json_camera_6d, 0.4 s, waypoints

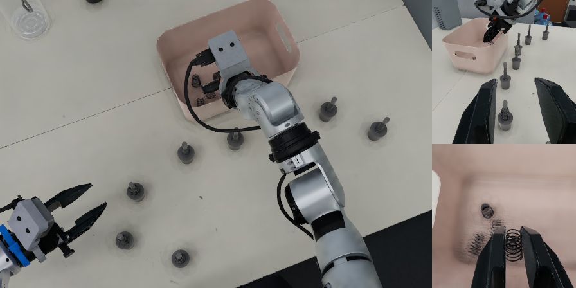R 11 -122 954, -29 -31 90, 90 -42 14, 14. L -180 80 785, 77 -54 35, 63 73 -25, 33. Camera 954, 0 -31 -95
{"right": {"position": [0.011, -0.122, 0.954], "rotation": [-0.333, -0.853, -0.403, 0.898, -0.417, 0.141], "gripper": 0.014}, "left": {"position": [-0.180, 0.080, 0.785], "rotation": [0.123, -0.417, -0.901, 0.631, 0.733, -0.253], "gripper": 0.033}}

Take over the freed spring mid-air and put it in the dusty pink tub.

{"right": {"position": [0.007, -0.129, 0.948], "rotation": [-0.331, -0.843, -0.424, 0.898, -0.420, 0.134], "gripper": 0.049}, "left": {"position": [-0.185, 0.080, 0.787], "rotation": [0.121, -0.427, -0.896, 0.641, 0.723, -0.258], "gripper": 0.034}}
